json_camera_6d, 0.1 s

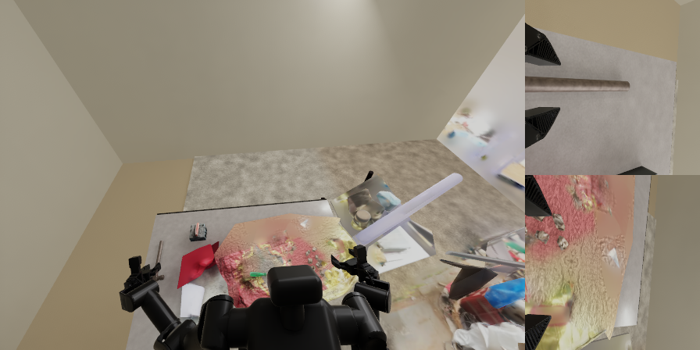R 416 423 1122, -24 -11 96, 96 -21 21, 103. L -633 529 1195, -12 1 99, 98 -14 12, 49. Camera 1276, -1 -71 -71
{"right": {"position": [0.416, 0.423, 1.122], "rotation": [-0.177, -0.971, -0.158, 0.955, -0.208, 0.210], "gripper": 0.103}, "left": {"position": [-0.633, 0.529, 1.195], "rotation": [-0.142, -0.990, -0.011, 0.983, -0.143, 0.119], "gripper": 0.049}}

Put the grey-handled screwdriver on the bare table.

{"right": {"position": [0.416, 0.423, 1.121], "rotation": [-0.177, -0.971, -0.158, 0.955, -0.208, 0.210], "gripper": 0.103}, "left": {"position": [-0.635, 0.517, 1.183], "rotation": [-0.136, -0.991, -0.012, 0.983, -0.137, 0.122], "gripper": 0.050}}
